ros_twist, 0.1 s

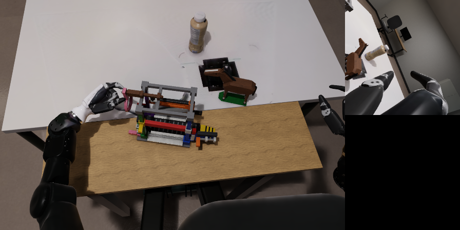R 427 -341 316, 85 52 -1, 25 -38 89, 26, tips -1 92 171, -1 139 178, -14 100 120, -32 100 120, -50 102 118. L 528 175 194, -24 -94 26, 97 -24 2, 15, tips -1 104 162, -4 139 173, 7 102 116, 26 106 115, 44 111 111. Camera 117 64 872, 44 -3 -90, -8 -100 0

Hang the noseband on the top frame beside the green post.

right_twist: {linear: {x: 0.000, y: 0.000, z: 0.000}, angular: {x: 0.00, y: 0.00, z: 0.00}}
right_gripper: {position: 0.029}
right_thumb: {thumb_x: 0.000, thumb_y: 0.000, thumb_z: 0.000}
right_index: {index_x: 0.000, index_y: 0.000, index_z: 0.000}
right_middle: {middle_x: 0.000, middle_y: 0.000, middle_z: 0.000}
right_ring: {ring_x: 0.000, ring_y: 0.000, ring_z: 0.000}
right_little: {little_x: 0.000, little_y: 0.000, little_z: 0.000}
left_twist: {linear: {x: 0.001, y: 0.000, z: 0.004}, angular: {x: -0.03, y: -0.06, z: -0.02}}
left_gripper: {position: 0.038}
left_thumb: {thumb_x: 0.000, thumb_y: 0.000, thumb_z: 0.000}
left_index: {index_x: -0.001, index_y: 0.011, index_z: 0.003}
left_middle: {middle_x: 0.000, middle_y: 0.000, middle_z: 0.000}
left_ring: {ring_x: 0.000, ring_y: 0.000, ring_z: 0.000}
left_little: {little_x: 0.000, little_y: 0.000, little_z: 0.000}
